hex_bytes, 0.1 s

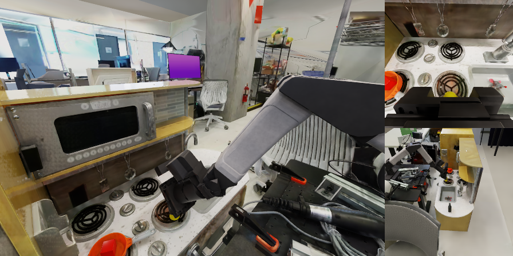R -49 430 373, -53 69 50, 68 -1 73, 29. Camera 481, 1 36 93, 100 -2 0

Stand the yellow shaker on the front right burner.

803804800800800800C22
